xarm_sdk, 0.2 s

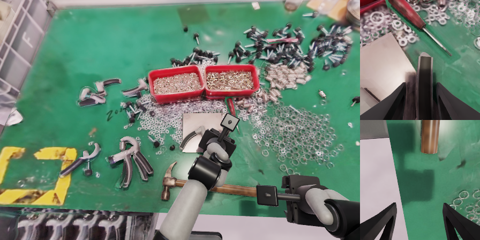R 389 -294 114, 0 0 -100, 100 -7 0, 55. L 586 -150 34, 58 -37 -73, -52 -85 2, 37. Camera 385 -27 654, 39 4 -92, 3 -100 -3
right.set_servo_cartesian([389.5, -294.3, 113.8, 180.0, 0.1, 86.2])
right.set_gripper_position(519)
left.set_servo_cartesian([585.6, -149.9, 34.2, 178.7, -43.1, -30.4])
left.set_gripper_position(349)

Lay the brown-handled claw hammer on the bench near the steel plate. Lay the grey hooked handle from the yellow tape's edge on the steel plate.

right.set_servo_cartesian([389.4, -294.1, 113.8, 180.0, 0.1, 86.2])
right.set_gripper_position(533)
left.set_servo_cartesian([577.5, -147.1, 64.1, 179.0, -43.0, -30.9])
left.set_gripper_position(358)
